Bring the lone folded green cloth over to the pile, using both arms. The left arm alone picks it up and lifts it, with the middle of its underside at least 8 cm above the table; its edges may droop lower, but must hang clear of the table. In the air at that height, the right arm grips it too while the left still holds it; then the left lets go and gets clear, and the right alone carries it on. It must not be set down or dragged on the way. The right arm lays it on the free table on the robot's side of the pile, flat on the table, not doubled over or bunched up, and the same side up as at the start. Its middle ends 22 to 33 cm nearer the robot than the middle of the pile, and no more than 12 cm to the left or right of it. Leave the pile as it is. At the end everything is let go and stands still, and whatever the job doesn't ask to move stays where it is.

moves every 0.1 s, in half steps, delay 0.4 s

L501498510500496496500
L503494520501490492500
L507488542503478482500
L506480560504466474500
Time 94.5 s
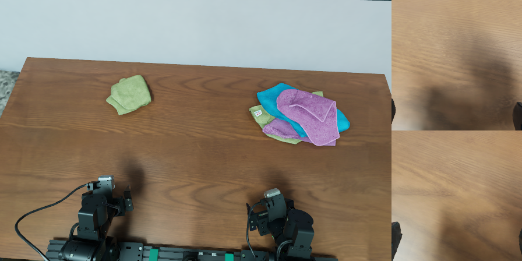C566 R550697286483567573597496526094 L431698294493564576600500509094

L503476578502454464500
L504460594507444457500
L507446610513438453500
L507448614515434451500
L507452614517432449500
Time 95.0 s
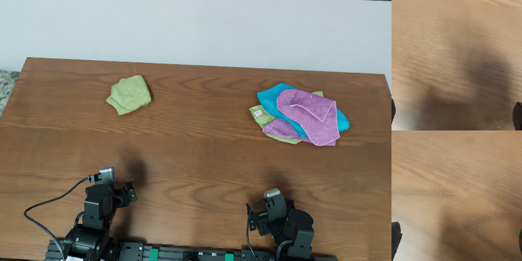C566 R550697286483567573597496526094 L433699301492566575598491518094

L507454616519432449500
L510456620519432449500
L510460622519434449500
L512464621521434449500
L512468621521434449500
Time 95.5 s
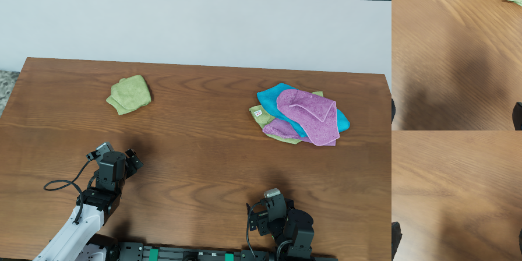C566 R550697286483567573597496526094 L435697320485570569580467551094

L510474622519432451500
L510480620517432451500
L507488618517432451500
L507492616517432451500
L507494608515438453500
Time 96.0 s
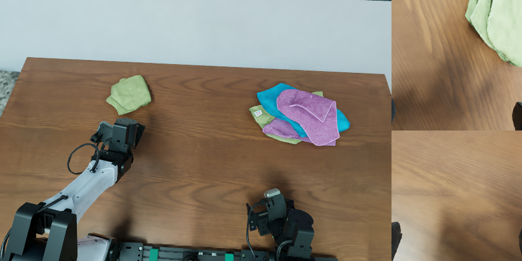C566 R550697286483567573597496526094 L438695342480573565541446573094

L504494598515442457500
L499492576514454467500
L496492560512464475500
L492490539509476485500
L492488527507484492500
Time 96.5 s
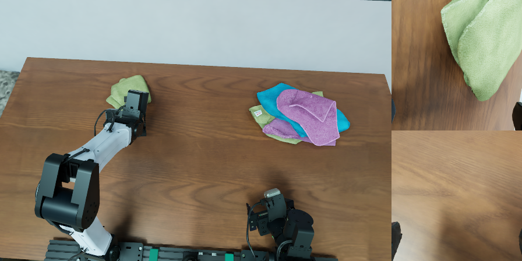C566 R550697286483567573597496526094 L443697362478577560495438578094

L489488519506490496500
L489488519506492500500
L489488519506494500500
L491488519506494500500
L491490515
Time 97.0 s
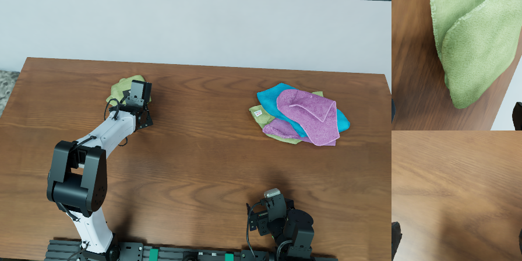C566 R550697286483567573597496526094 L444698369478578558474438574094

L493494510
L494496506
L496498502
hold
hold
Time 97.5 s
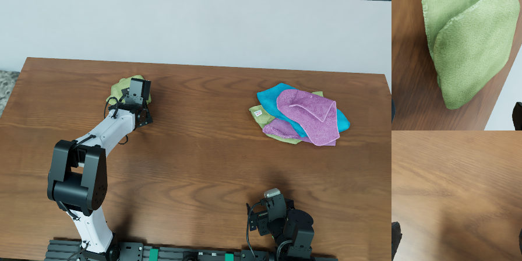C566 R550697286483567573597496526094 L443697371477577559472436572094

hold
hold
L499508508
L495518514
L490534525
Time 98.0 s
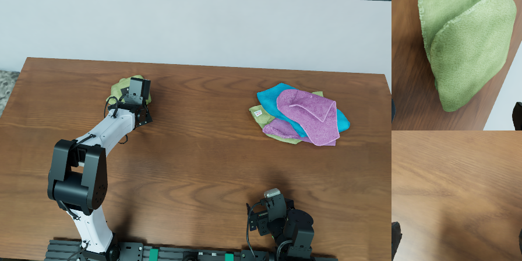C566 R550697286483567573597496526094 L442697371476577559472436571094

L488546529
L490542527
L495536520496506500500
L499526520498506500500
L501522522500508500500
L500520524498508500500
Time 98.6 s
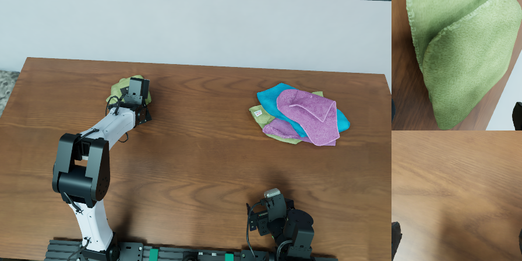C566 R550697286483567573597496526094 L440702375475576560470435570094

L498518524498506500500
L501514520498506498495
L503518510496506498495
L508524496496508498494
L511528487496506500494
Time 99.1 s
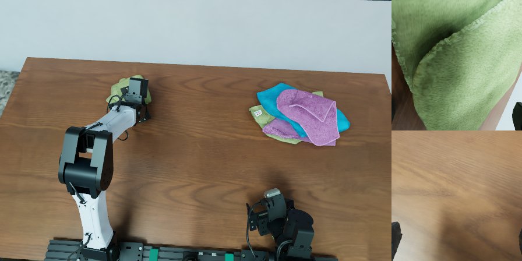C566 R550697286483567573597496526094 L438707380474576560470435570094

L513534477494506500494
L514544465490506501494
L514546463490506501494
L514542465490506501494
L512540463488506501494
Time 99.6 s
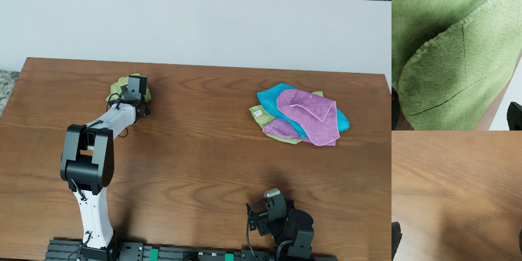C566 R550697286483567573597496526094 L438707383475574562470433568084

L510538463486504501494
L510536465486504501494
L508536467488504501494
L510534469488504501494
L510532469488504501494
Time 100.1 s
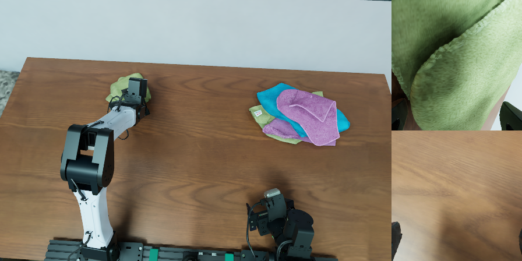C566 R550697286483567573597496526094 L438709383475573563470432567073

L508530471490504501494
L508528473490504501494
L506526476490504501494
L507524478490504501494
L507522478490504501494
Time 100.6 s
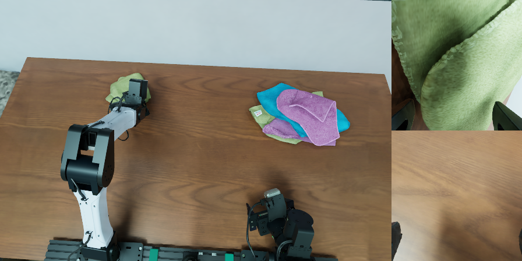C566 R550697286483567573597496526094 L438710382475574562470433568061

L505518482492504501494
L505516484494504498494
L505514488494504498494
L505514490494504498494
L505512492496504498494
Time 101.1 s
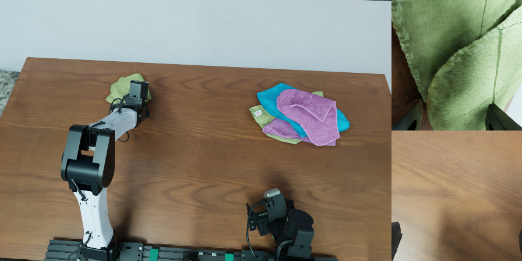C566 R550697286483567573597496526094 L438711381475575562471433568049

L506510494496502500494
L504510494496502500494
L504508494496502498494
L504508494496502498495
L504508496496502500495
